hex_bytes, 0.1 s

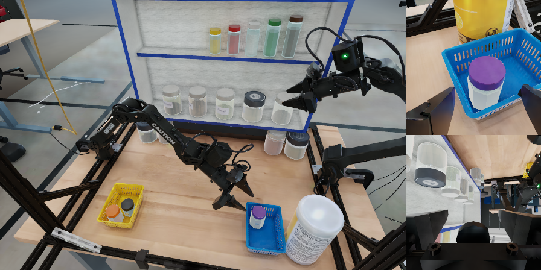R 268 390 627, -78 50 37, -42 0 -91, 80. L 130 646 408, 73 50 -46, -53 -1 -85, 57. Camera 740, -1 66 75, 100 2 0

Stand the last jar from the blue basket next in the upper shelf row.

800800800800800800000803804843800800800476
